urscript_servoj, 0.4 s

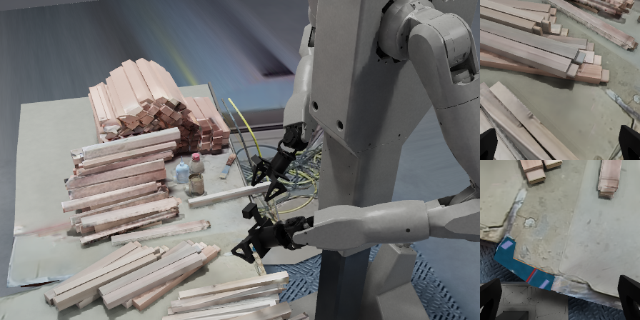R joints 38 -44 32 117 -46 -11 -41, 220 -213 158, 62 0 -78, 0 -100 0, 89. L joints -9 31 -30 -103 5 20 28, 416 38 214, 41 -71 -58, -87 -50 0, 90. Torso joints -30. Base. Camera 972 1097 1315, -38 -73 -56, -89 46 0
servoj([0.6608, -0.7740, 0.5507, 2.0456, -0.7959, -0.1847, -0.7221]) # right
rq_move(3) # right
servoj([-0.1652, 0.5402, -0.5229, -1.7923, 0.0801, 0.3447, 0.4952]) # left
rq_move(1) # left
set_torso([-0.030])
set_base([0.000, 0.000, 0.0000])

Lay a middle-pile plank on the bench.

servoj([0.6042, -0.7595, 0.5418, 2.0398, -0.8386, -0.2660, -0.6975]) # right
rq_move(0) # right
rq_move(0) # left
